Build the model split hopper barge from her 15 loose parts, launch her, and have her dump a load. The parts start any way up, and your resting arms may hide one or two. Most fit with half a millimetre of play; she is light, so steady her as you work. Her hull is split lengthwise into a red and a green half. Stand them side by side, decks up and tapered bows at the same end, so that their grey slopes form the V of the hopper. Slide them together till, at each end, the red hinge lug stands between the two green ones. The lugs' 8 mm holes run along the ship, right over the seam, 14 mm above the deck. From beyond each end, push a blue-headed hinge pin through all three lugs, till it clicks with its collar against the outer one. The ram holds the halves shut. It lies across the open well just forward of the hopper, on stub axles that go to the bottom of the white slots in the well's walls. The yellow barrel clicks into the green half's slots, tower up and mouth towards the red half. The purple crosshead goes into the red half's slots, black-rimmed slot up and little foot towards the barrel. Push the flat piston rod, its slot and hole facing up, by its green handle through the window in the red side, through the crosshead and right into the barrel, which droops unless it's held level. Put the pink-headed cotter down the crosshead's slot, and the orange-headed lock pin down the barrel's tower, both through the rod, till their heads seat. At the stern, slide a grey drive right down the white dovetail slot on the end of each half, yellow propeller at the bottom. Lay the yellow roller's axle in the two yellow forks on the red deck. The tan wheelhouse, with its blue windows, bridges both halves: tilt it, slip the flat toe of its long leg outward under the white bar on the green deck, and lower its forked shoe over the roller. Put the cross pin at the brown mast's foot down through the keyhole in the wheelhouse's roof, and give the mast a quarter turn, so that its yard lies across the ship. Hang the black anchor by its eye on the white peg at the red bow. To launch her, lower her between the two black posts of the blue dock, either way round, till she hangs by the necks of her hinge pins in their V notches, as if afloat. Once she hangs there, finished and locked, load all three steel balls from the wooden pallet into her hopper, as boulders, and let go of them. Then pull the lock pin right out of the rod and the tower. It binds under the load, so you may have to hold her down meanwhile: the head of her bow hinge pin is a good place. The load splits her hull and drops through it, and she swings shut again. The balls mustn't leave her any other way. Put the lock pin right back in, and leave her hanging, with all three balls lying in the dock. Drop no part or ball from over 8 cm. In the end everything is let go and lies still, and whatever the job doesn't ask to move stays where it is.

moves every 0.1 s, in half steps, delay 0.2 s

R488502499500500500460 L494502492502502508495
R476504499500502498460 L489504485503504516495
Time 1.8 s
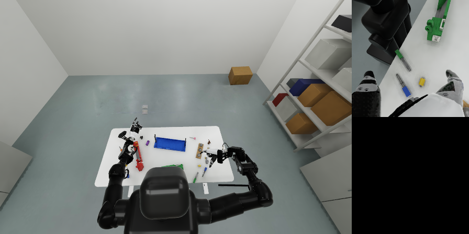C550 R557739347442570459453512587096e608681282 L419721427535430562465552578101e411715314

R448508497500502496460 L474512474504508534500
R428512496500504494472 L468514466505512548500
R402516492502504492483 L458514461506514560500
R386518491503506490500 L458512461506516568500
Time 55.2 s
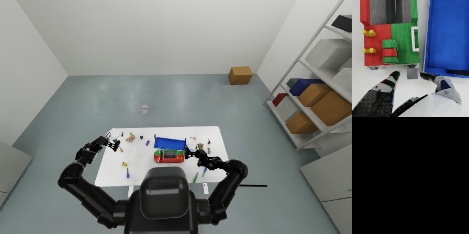C550 R524764375451587502502499600031e590683313 L392734389509598520538478590034e380663295

R592482504539474452507
R586490501537468448505
R582492503535466446500
R580494503531462446500
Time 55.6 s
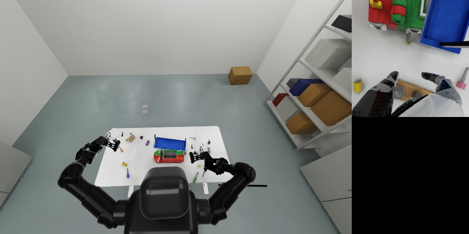C550 R540760375476596516482479596035e595677307 L392734389509598520538478590034e380663295

R582496503527460446500
R592498506519458445500
R596498504513456445500
R600500508509462452500
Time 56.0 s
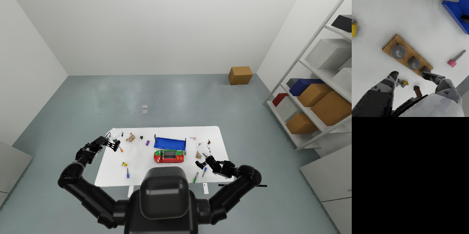C550 R557760374507594534445475579035e598673301 L392734389509598520538478590034e380663295

R596506510504466462500
R562518510501482478500
R529528510500498494500
R502524502
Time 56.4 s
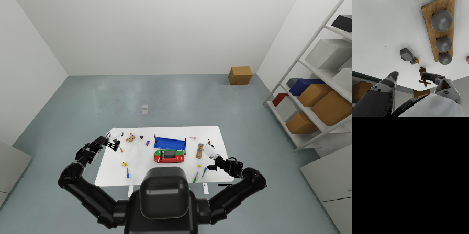C550 R575762375524587543420493560035e600671297 L392734389509598520538478590034e380663295

R500512500
hold
hold
hold
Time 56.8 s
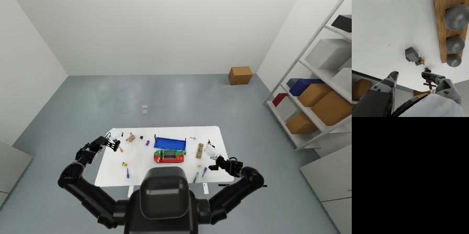C550 R577765376525587543420494560035e599673299 L392734389509598520538478590034e380663295

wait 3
R500510502
R502520504
R504540506
R505556510
R506558506
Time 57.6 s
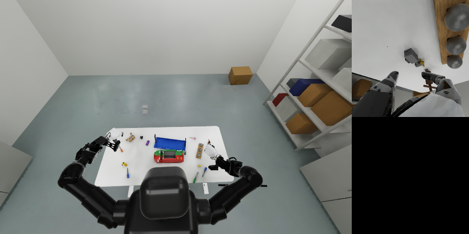C550 R578768377525587543420493560035e599675301 L392734389509598520538478590034e380663295

R504554504
R502538502
R500526500
R500512500
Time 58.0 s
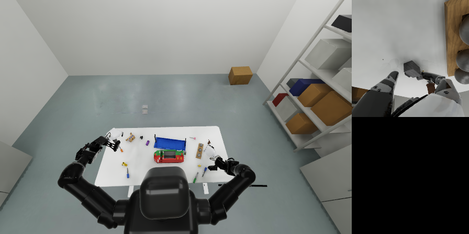C550 R579777379525587543420494560035e596681306 L392734389509598520538478590034e380663295

R500504500
R500500500500502500462
R500500502502502500462
R500500500500500500486
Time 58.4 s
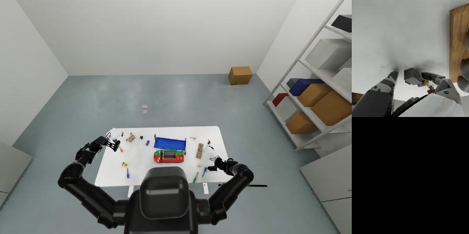C550 R579780379525587543420494560027e595684307 L392734389509598520538478590034e380663295

R500502498500498498486
R502500500500500498486
hold
hold
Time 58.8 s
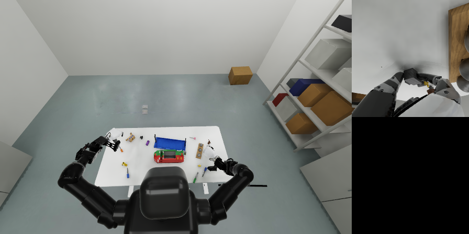C550 R579780379525587543420494560019e595684307 L392734389509598520538478590034e380663295

hold
hold
R500488500 L514498493498502498492
R498476500 L527496488498504496492
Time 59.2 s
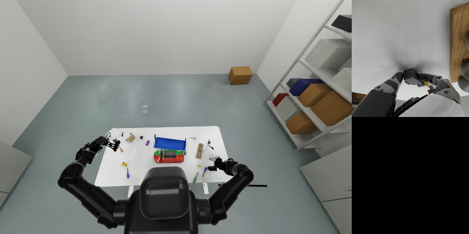C550 R579780379526587543420494560019e595683307 L392734389509598520538478590034e380663295

R482458495500500504490 L555490477499508490500
R467448488498500508490 L576488469499512486500
R435444476493496518490 L601486456497520480500
R414444467491494523490 L611484451496526474500
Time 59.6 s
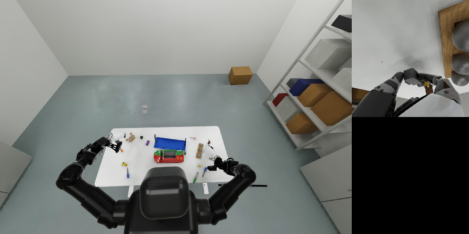C550 R576775377524588542420494559019e596679305 L400734385515597517541478589031e379662293

R400446464488492529490 L617482449494532470500
R396448464486490535490 L617484449492532467500
R396450462484486537490 L617490447492534467500
R398452460484484539490 L620492445492536467500
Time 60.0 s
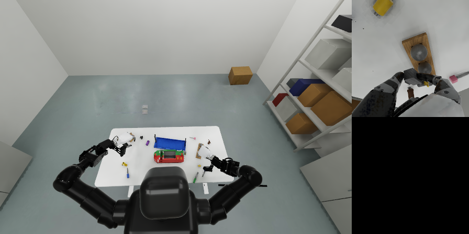C550 R558765370506594534419484557019e598673301 L423730375536593509553472580031e378662292

R396452460485480541490e511514489 L620494445490536467500
R396456458485478541490e510526495 L620494445490534467500
R407472448484478539490 L619496447492532471500e516538539
R403470450486476539490 L620496445492530473500e518544539
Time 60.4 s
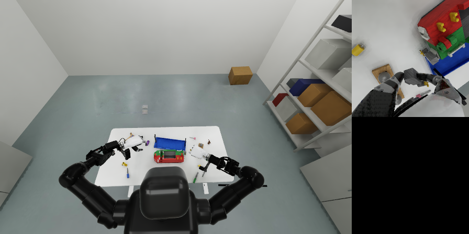C550 R535754362474594522419466548019e599673300 L447727365558581492563462567031e380665297

R397464454490476537490 L607498448491524477500
R395464456494476536490e493552522 L595500454493520482500
R393464453496476534490e493558520 L568498468497512490500
R403480446490478527490 L545498477498508494500
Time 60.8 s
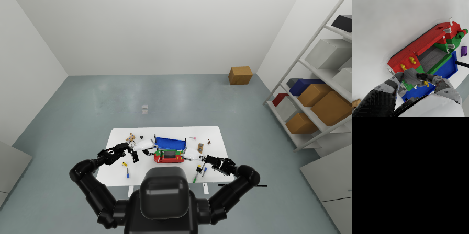C550 R514745353446584509424447538018e597678303 L469725355568569477567453557031e384672304

R410474456495482522490 L521498489e498516502
R418468467499486516490e483540519 L508500494e494516498
R443474483499492510490e494538506 L500504498
R469490490496498504490
